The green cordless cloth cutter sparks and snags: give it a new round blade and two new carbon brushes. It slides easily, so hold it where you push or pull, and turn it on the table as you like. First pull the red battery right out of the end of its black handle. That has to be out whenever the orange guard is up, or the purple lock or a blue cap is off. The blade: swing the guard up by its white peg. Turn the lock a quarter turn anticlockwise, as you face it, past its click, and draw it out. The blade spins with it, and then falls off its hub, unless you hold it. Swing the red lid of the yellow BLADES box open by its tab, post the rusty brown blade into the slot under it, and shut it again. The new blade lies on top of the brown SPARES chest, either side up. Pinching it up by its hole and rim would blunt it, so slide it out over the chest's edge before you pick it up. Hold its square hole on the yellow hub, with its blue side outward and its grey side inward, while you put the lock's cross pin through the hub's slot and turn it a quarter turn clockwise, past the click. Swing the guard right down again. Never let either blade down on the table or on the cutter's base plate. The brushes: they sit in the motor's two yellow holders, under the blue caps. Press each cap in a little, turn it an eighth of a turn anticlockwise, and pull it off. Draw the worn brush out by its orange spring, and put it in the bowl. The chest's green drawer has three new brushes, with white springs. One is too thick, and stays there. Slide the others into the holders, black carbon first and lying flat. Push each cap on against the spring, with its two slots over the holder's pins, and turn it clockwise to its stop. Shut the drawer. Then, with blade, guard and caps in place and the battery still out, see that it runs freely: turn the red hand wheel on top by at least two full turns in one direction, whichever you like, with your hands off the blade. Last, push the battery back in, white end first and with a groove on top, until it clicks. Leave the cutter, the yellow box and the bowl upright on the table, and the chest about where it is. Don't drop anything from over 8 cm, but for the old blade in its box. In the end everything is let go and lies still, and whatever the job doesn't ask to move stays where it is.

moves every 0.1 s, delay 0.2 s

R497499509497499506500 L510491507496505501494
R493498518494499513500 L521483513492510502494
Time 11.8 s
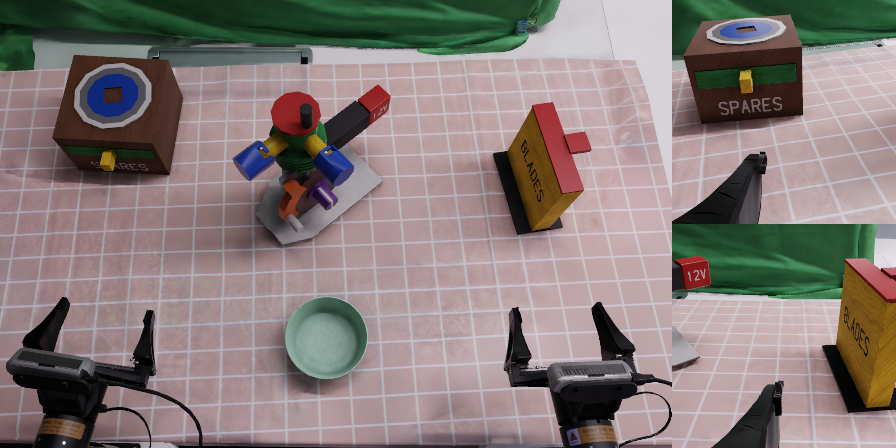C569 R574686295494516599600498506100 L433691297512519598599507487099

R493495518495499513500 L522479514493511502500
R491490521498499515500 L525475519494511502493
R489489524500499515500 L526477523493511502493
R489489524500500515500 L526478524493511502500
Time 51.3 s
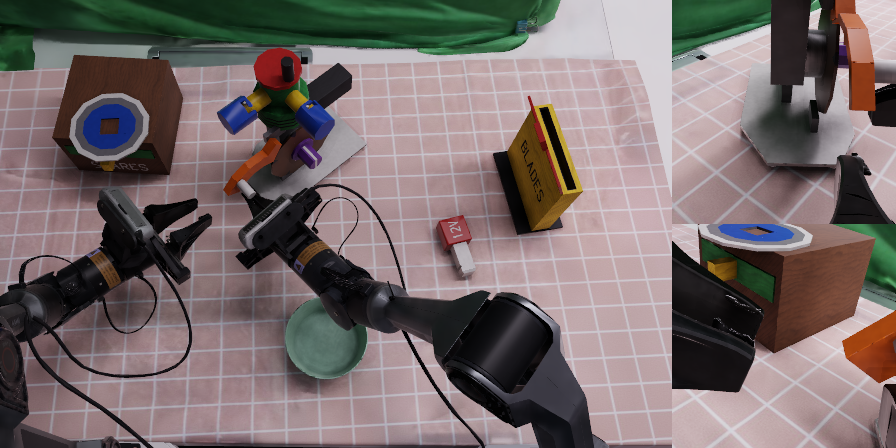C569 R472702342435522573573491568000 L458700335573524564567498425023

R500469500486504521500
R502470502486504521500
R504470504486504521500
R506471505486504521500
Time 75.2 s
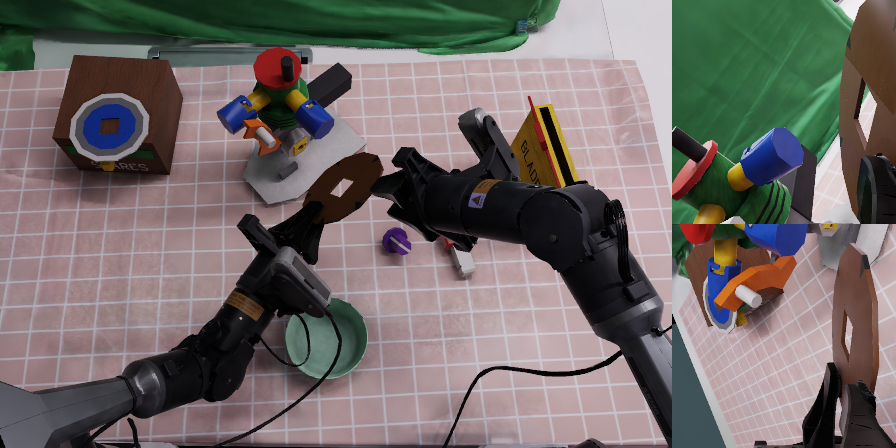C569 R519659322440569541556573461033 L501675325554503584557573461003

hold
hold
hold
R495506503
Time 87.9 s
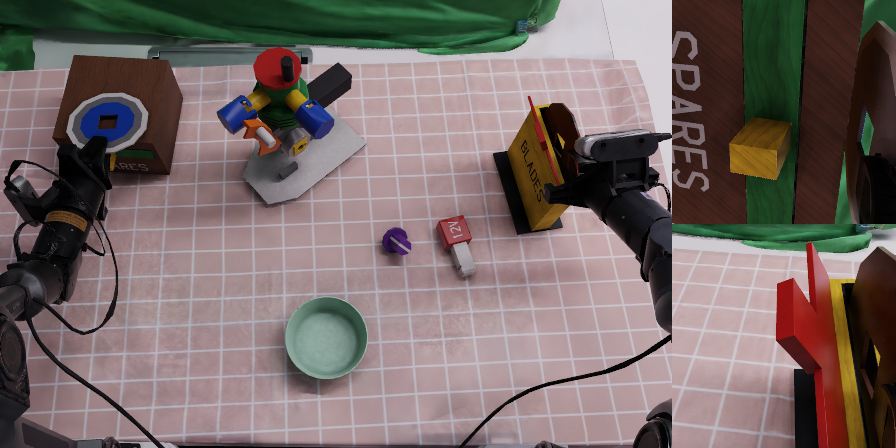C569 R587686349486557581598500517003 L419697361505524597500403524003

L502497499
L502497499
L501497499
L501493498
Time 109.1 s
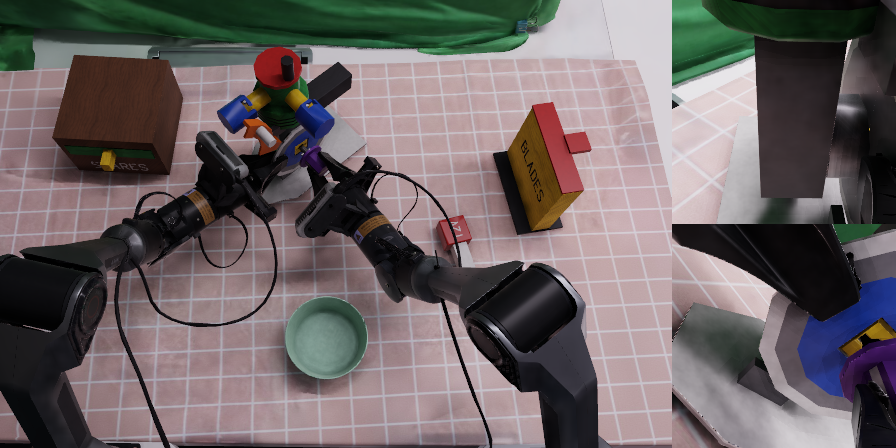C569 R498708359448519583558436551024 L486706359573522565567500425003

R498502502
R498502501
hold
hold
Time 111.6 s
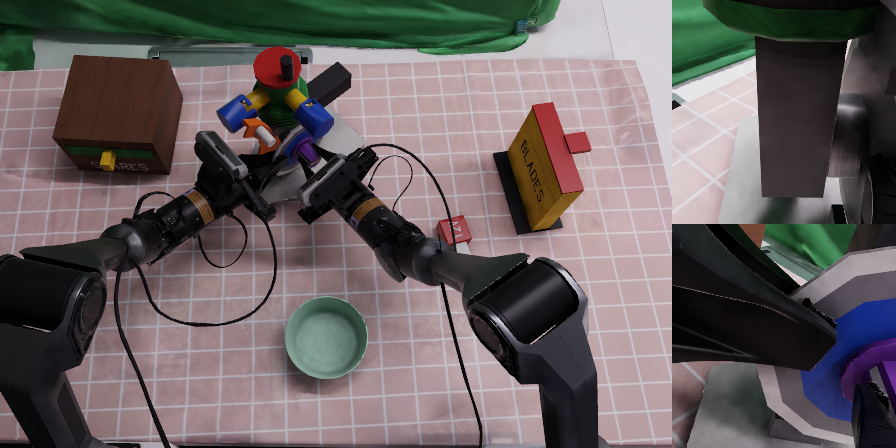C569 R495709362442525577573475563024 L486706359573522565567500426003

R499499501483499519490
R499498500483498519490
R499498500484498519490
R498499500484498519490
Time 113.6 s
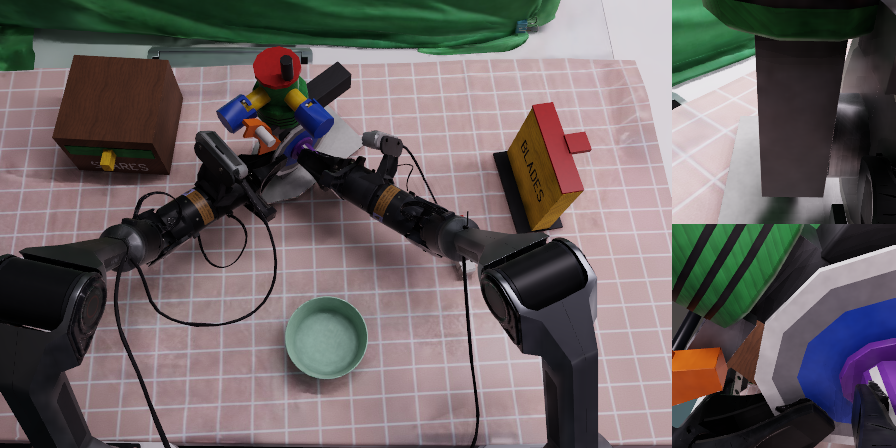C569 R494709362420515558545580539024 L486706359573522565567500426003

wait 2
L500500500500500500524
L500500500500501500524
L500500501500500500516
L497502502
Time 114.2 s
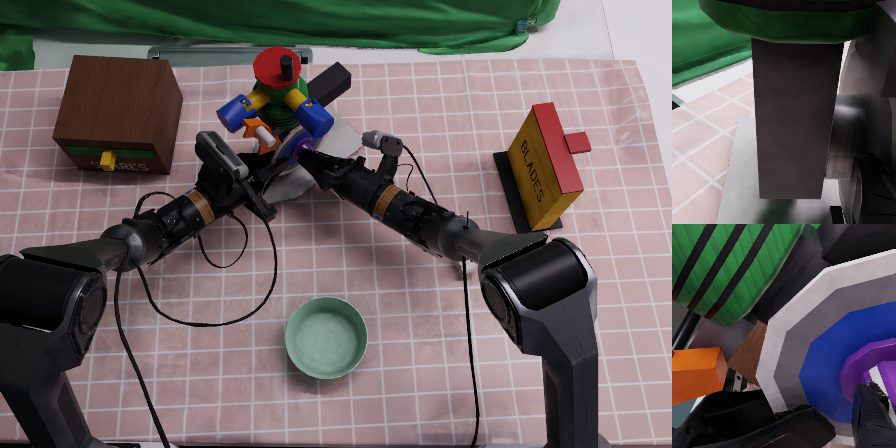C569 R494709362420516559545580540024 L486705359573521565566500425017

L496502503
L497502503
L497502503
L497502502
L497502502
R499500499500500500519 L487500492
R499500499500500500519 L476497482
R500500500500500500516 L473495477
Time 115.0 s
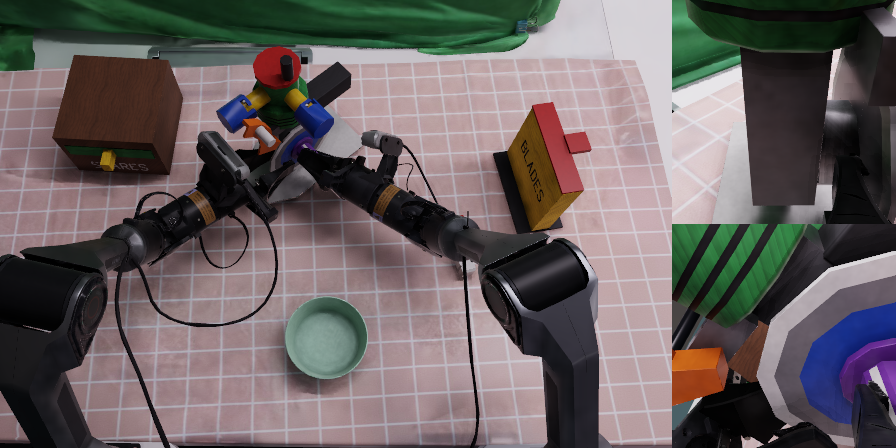C569 R494708362421516559545580540025 L486705359574521564566501425025

L473488474503501505506
R500502500 L475480474507501509506
L480482478507501509500
R511499490 L482484482508500512507
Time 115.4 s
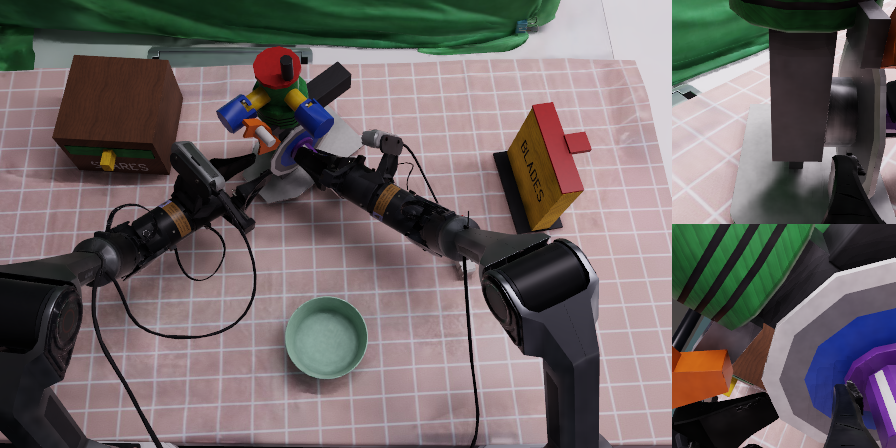C569 R494708362421515559545579540042 L477702353572522566567503426029

R523496481 L483485484508500514507
R526495477500501500500 L484486486508500514500
R516482471501504501489 L484482486509500515507
R503470463502507501489 L483479486511499517507
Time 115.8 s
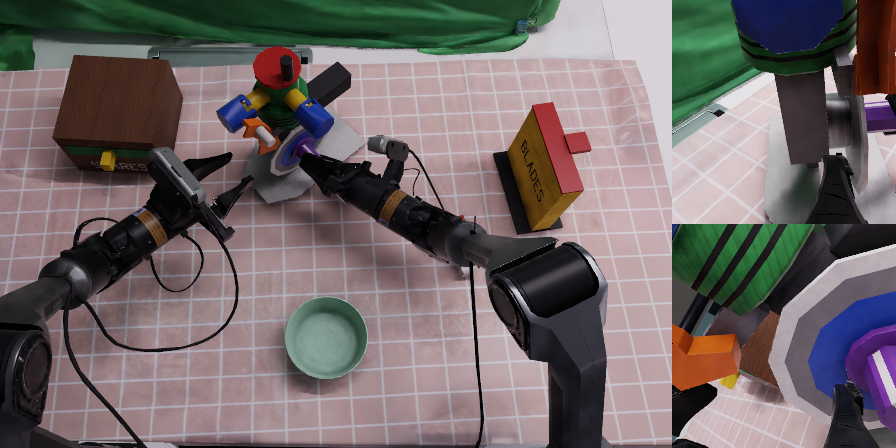C569 R497707358421516559545580540042 L471694348569523569566518427036

R490456465502509501484 L482475485513499519510
R482450470502509501489 L482475485513498520507
R479448478500508500486 L483474486513498520510
R478450481499507500491 L483474486513498520507
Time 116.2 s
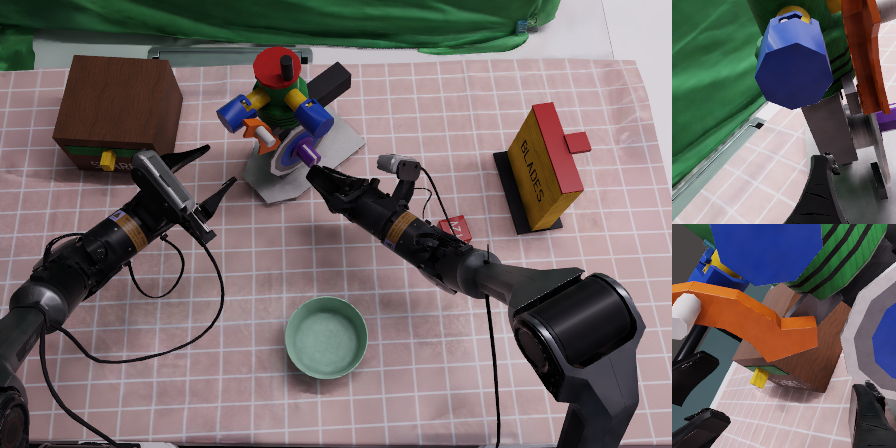C569 R497694348425512564547579540024 L466684345564524573562540432047

R487452498500509500483 L482475486513498520510
R496450514502511500487 L482475485514497520507
R502468515501508500500 L488484490509498514500
R503485509500504499500 L493494495504499508500
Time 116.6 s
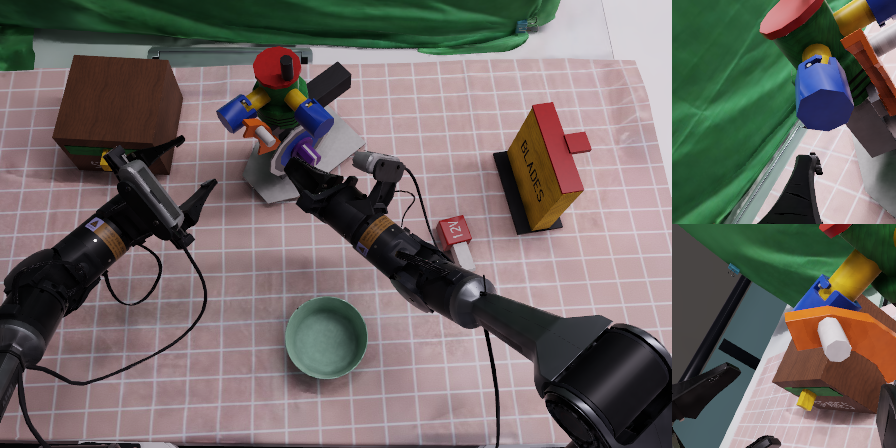C569 R491677343430510571550578537001 L460673340558524578552563442060

R501498503 L496503498500499503500
R500502501 L497503500
L498503500
L498503500
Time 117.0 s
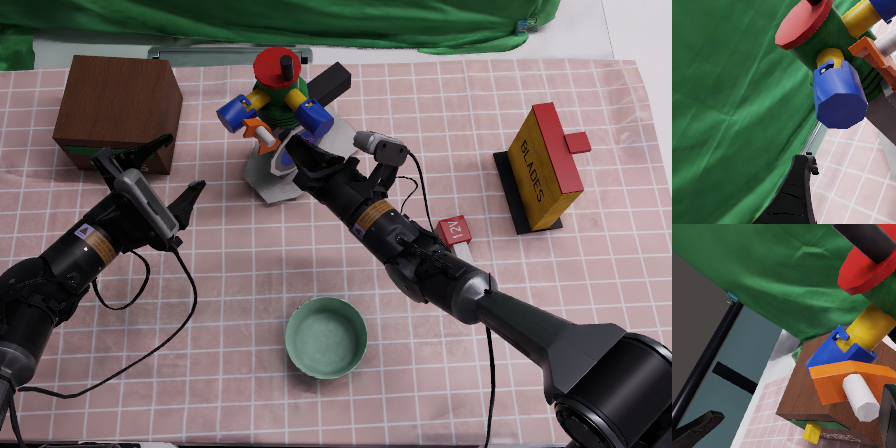C569 R491671347434510575552578535000 L459670339555523580547571447061

L498502500
L499502499
L499502499
L500502499
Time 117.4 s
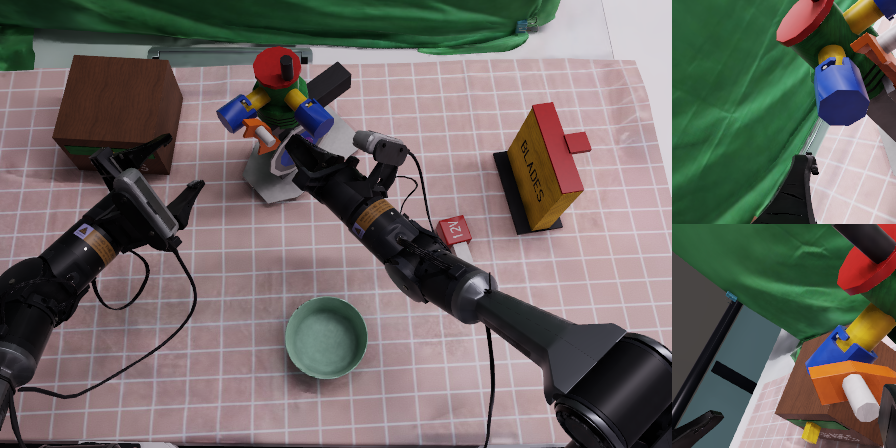C569 R491671347434510575552578535000 L458670339554524581547571447061

hold
hold
hold
hold
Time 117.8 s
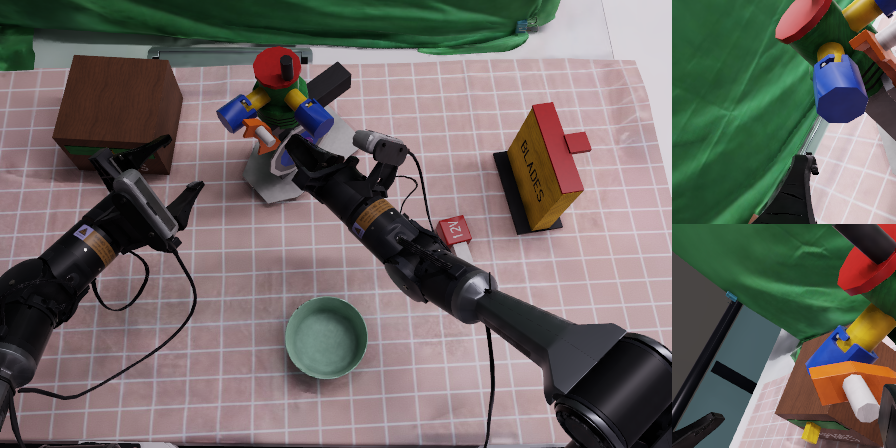C569 R491671347434510575552578535000 L458670339554524581547571447061

R493500508
R486500516
R481501521
R479504522
R480509508503500493500
R480512495508499486500
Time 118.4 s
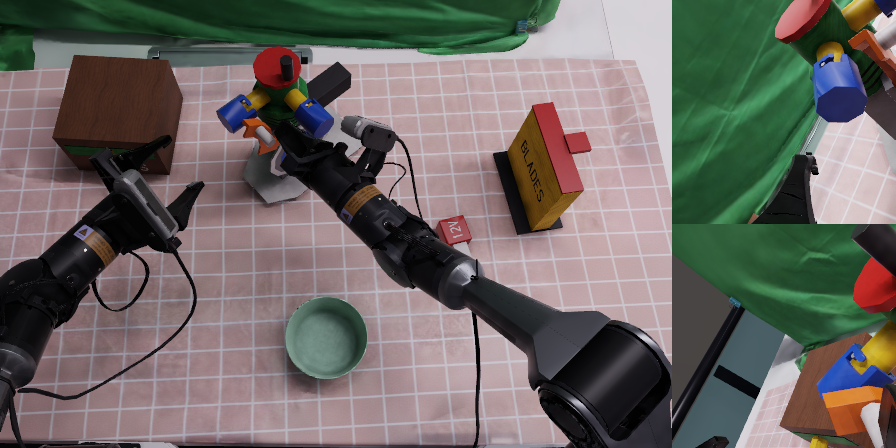C569 R487670352434509575551578536000 L458671338554524581547571447061

R481514487512499482500
R483514487513499481500
R484517487513498481500
R485519488513498481500
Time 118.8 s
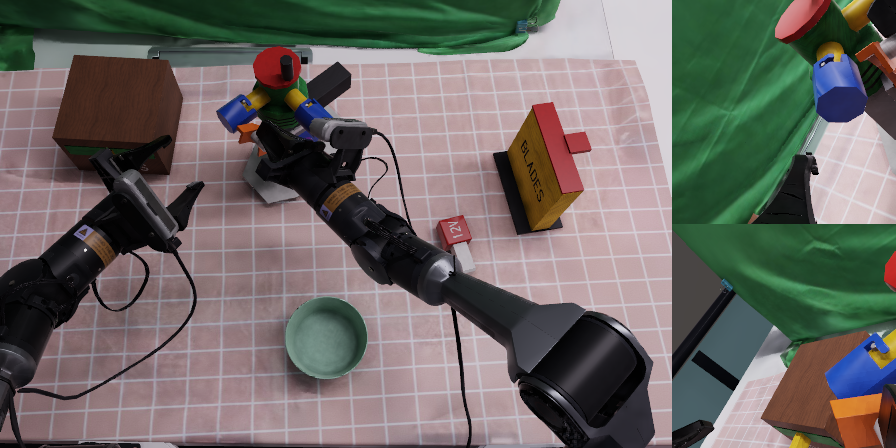C569 R481671351434511575561566544000 L458671338554524581547571447061

R486521489513498481500
R487522489513498481500
R489524491513498481500
R491525491513498480500
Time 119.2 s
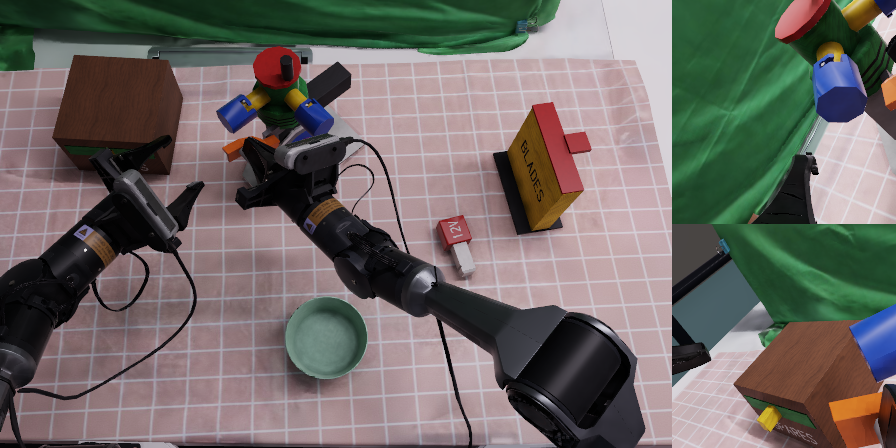C569 R476675347434514574571543555000 L458671338554524581547571447061

R492527493513498480500
R494529493512498480500
R496530494512498480500
R497531495512497480500
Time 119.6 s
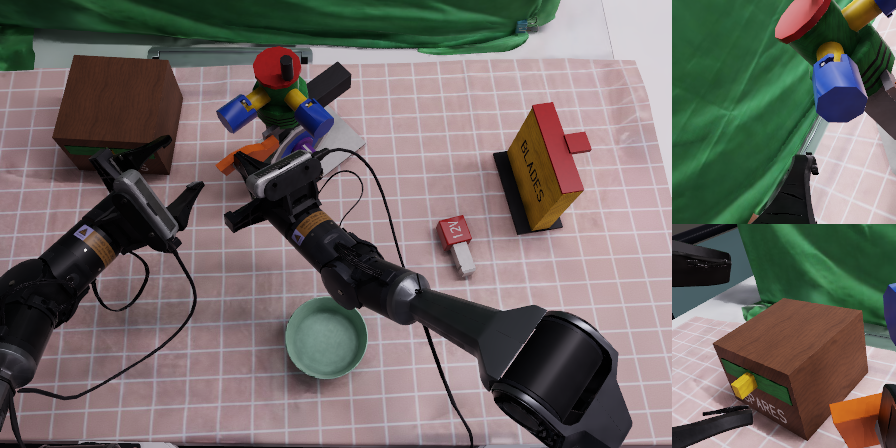C569 R472680345434516574575518563000 L458671338554524581547571447061

R500532497513497480500
R502533499513497480500
R503533500513497480500
R503532501513496480500
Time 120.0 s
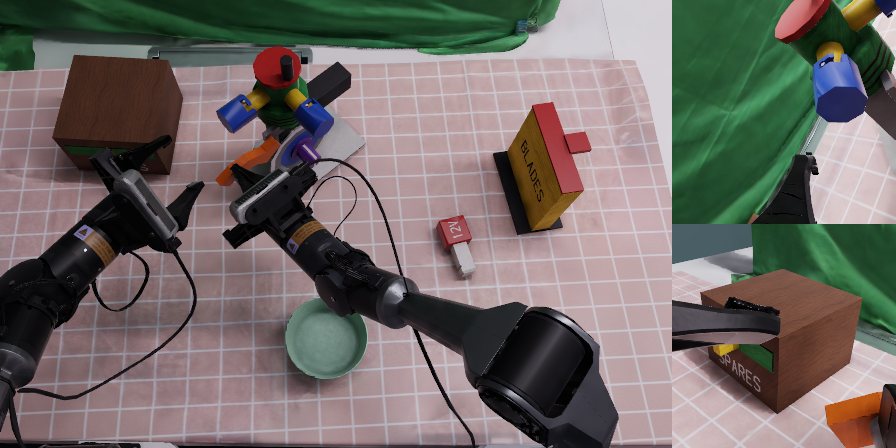C569 R471687344435519574574492567000 L458671338554524581547571447061

R505530502513496480500
R507530503513496480500
R510529506513496480500
R512528508513496480500
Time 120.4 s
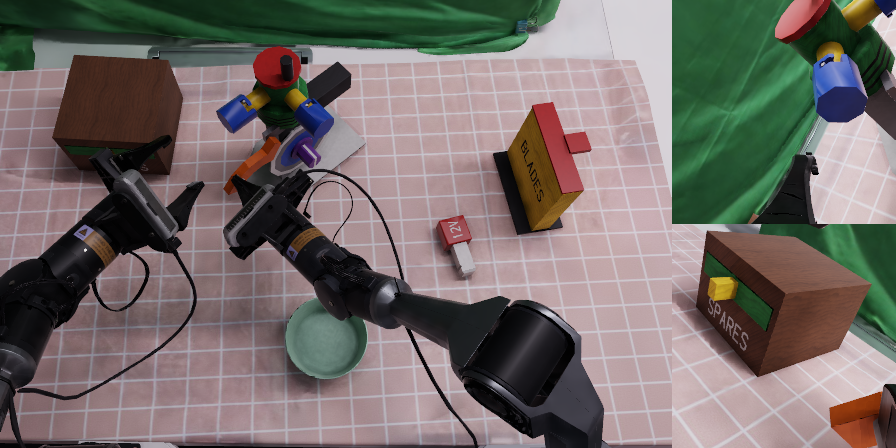C569 R471694344435521573565466568000 L458671338554524581547571447061

R514526509513496480500
R516525510513496480500
R516522510512497481500
R515520510511497484500
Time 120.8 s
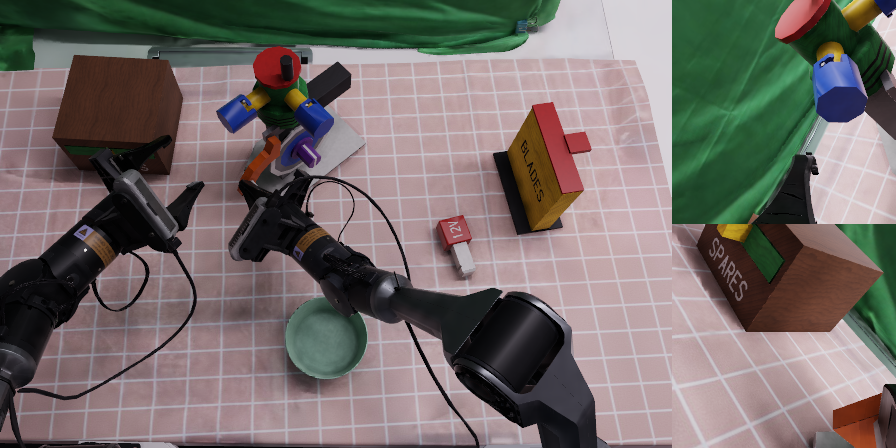C569 R473701345435525572550443565000 L458671338554524581547571447061

R513518508508497487500
R511515506505499491500
R511513505504499493500
R511512505504499492500
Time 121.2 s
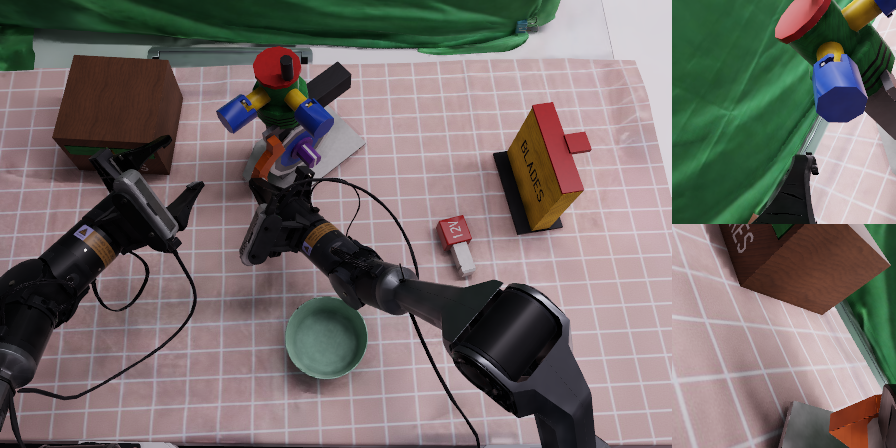C569 R476704348436527572536427559000 L458671338554524581547571447061

R512513506504499492500
R513513507504499491500
R512513505503499492500
R509512503501500495500
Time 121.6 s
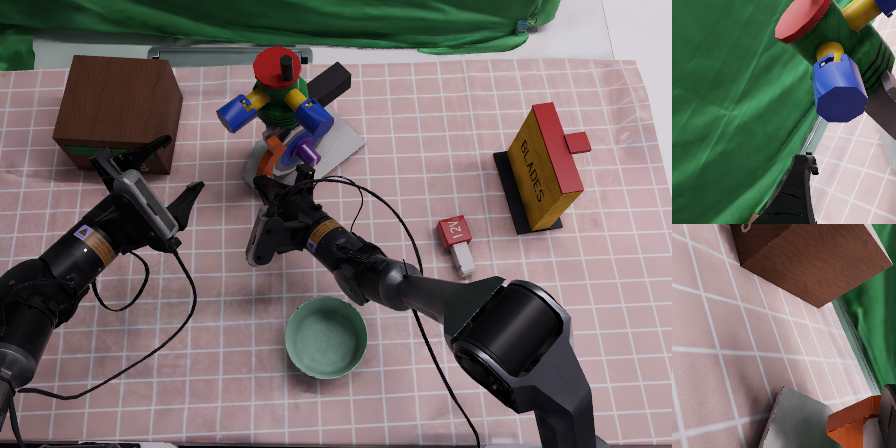C569 R477705350436527572528421555000 L458671338554524581547571447061

R508512501499501497500
R507512501498501498500
R507512501497501499500
R507512501497501499500
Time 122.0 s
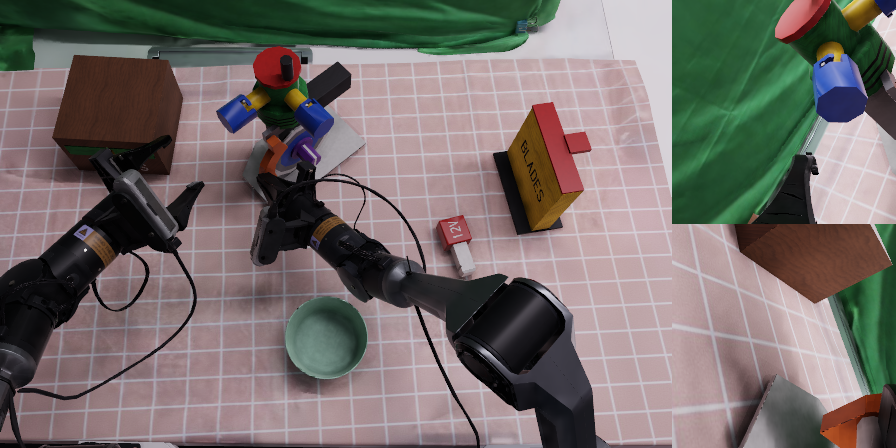C569 R478705350436527572523418552000 L458671338554524581547571447061

R506511500497501499500
R503508499
R501504499
R501503500
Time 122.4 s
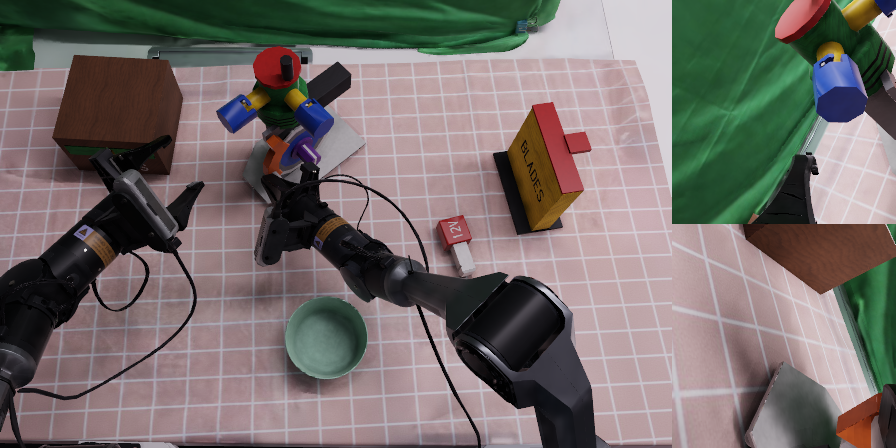C569 R480707351437529572523418553000 L458671338554524581547571447061

R501502500
R501502500
R501502500
R501502500
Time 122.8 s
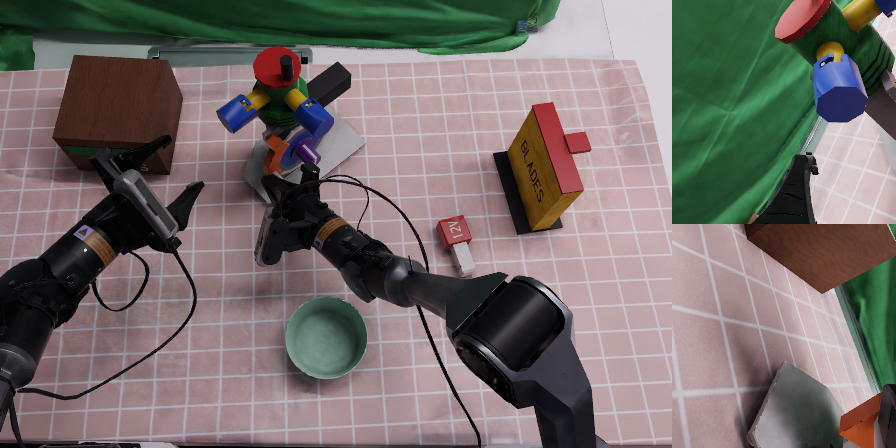C569 R480707351437529572523419553000 L458671338554524581547571447061

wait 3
R508500488499501502514 L508504513
R515498476498501504506 L516507525500501500500
R513496478498501503500 L515506524
R516486486494502508500 L517506528
R518475492491502513506 L521507531
R513473495493502512507 L517506525
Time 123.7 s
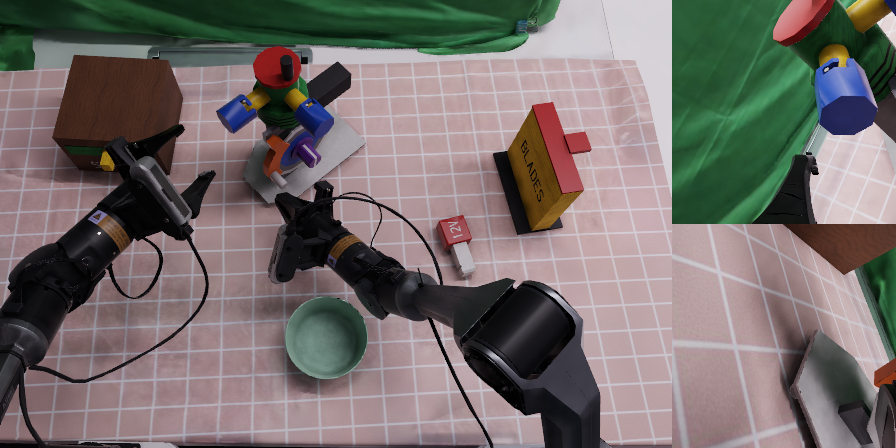C569 R485712344438534571523421557003 L461673344554524580547571447061

R513473499491502513512 L510503515
R515472502488502514509 L504500507
R520467504485503516513 L503499504
R523464504484504517509 L503499503
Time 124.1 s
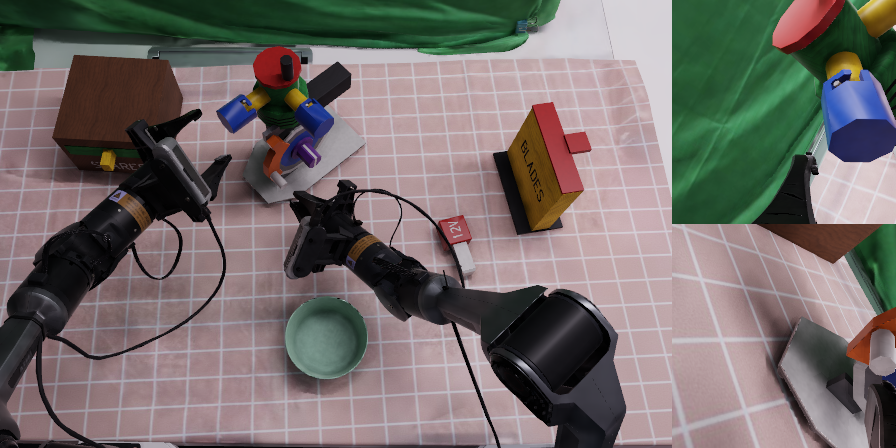C569 R492707343437535570535433565014 L465675350554525581547571447061

R523461501485505517514 L503500503
R522459500485506517510 L503500502
R517455499486506517514 L502500501
R512451500487507518510
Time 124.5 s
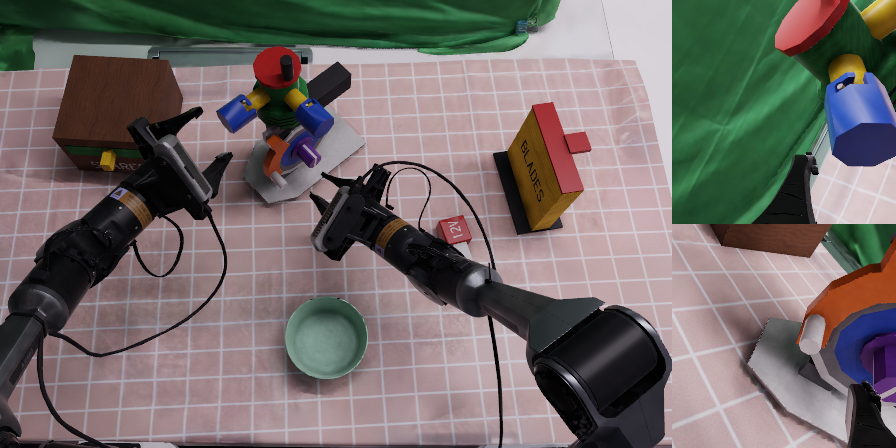C569 R501699345436537568551454573032 L466674351554525580547571447061

R505451503488507517514
R500452506490507516510
R497455507494506513505
R496460508496505511510
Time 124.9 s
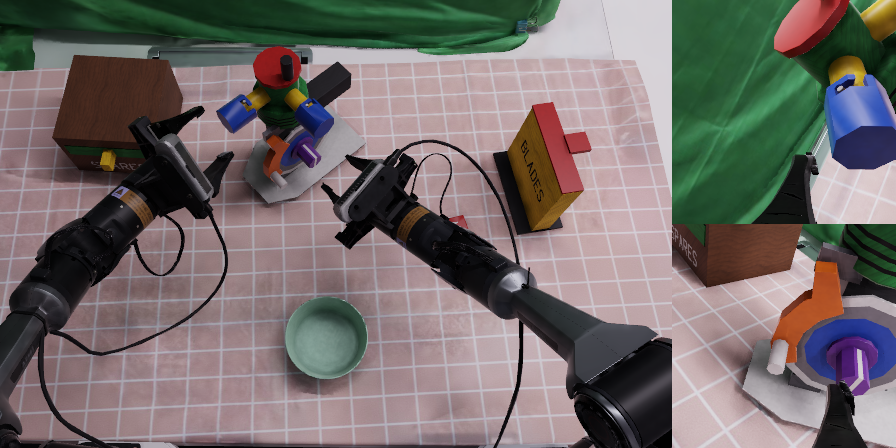C569 R506689345437539567564478573050 L466674351554525580547571447061

R495465508499504509510
R495467507500503508505
R495469506501502506500
R494470505502501506500
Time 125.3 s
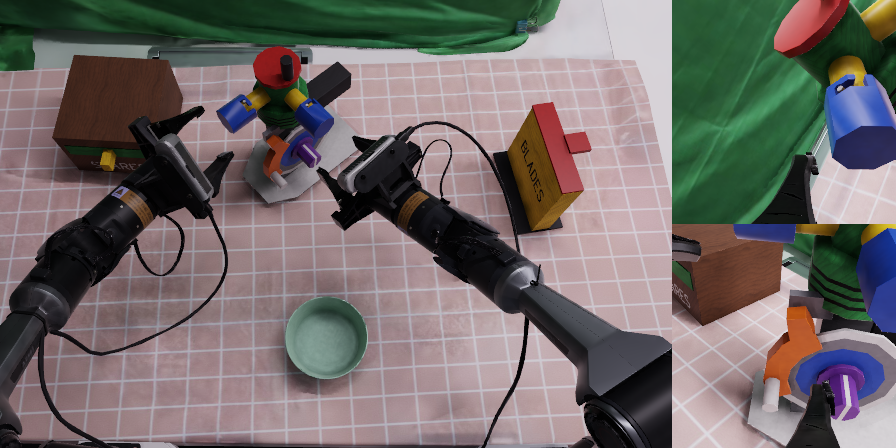C569 R506683347438538569572492569062 L466674351554525580547571447061

R494471505502501505500
R495471504503501505500
R495471504503501505500
R495474503503500504500
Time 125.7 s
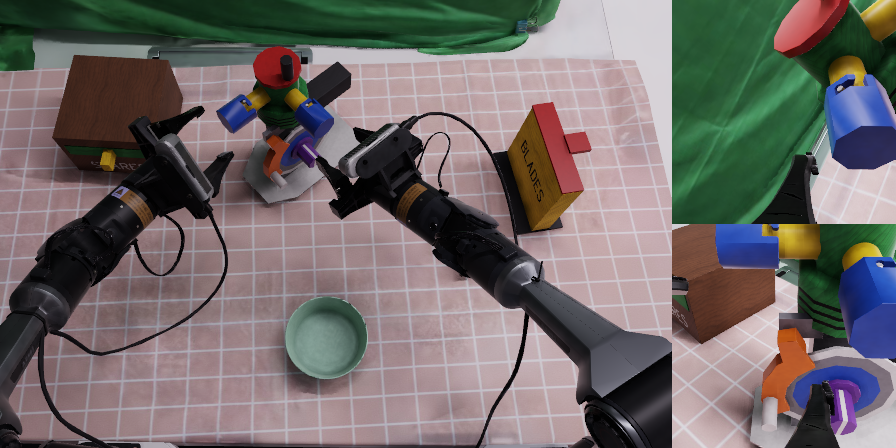C569 R506680349439538570575498567062 L466674351554525580547571447061

R494476502504499503500
R495478500504499502500
R495479500505499502500
R495479500505499502500
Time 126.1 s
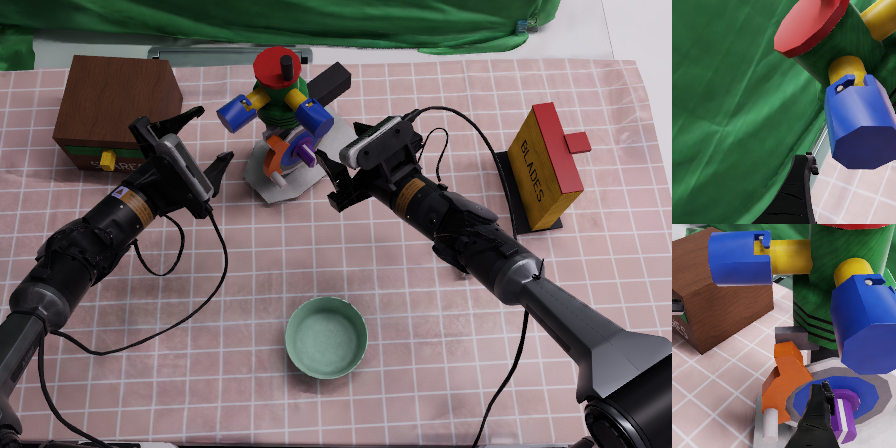C569 R506678350439538570576501565062 L466674351554525580547571447061

R495478500505498502500
R495482500504498502500
R496489499503499501500
R497495498
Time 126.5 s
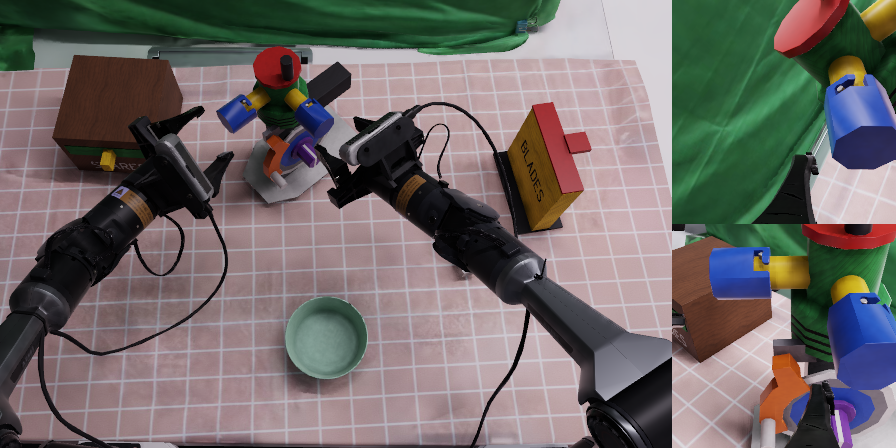C569 R506675351439536571576499565062 L466674351554525580547571447061

R498498499
hold
hold
hold
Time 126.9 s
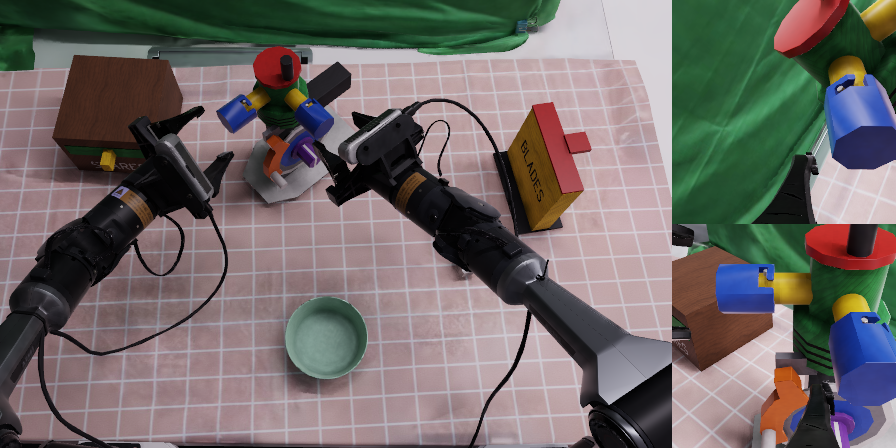C569 R505673351439534571575498566062 L466674351554525580547571447061

R494503506 L506501507
R489505511500499501500 L510503512501500499500
R487508514 L511504515
R490509510 L506503511
R491508508 L505501510
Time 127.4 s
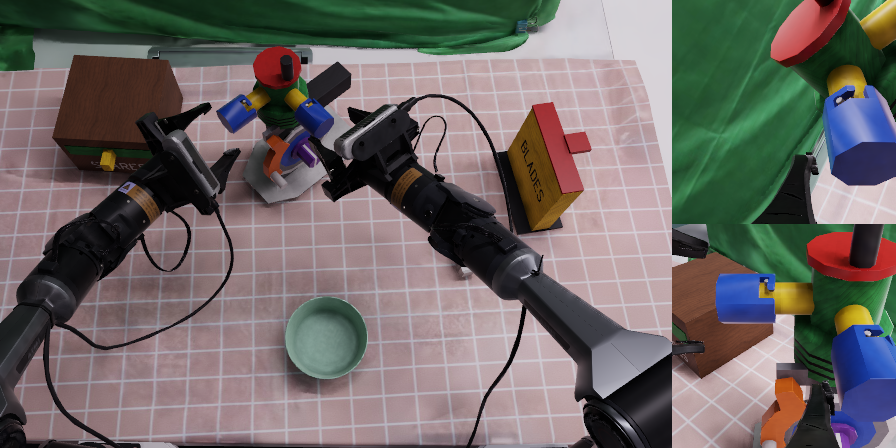C569 R503673353438533571575498566062 L469675353555524580547571447061

R492507507 L504500509
R492506508 L504501509
R493507507 L503503509
R493506507 L503503509
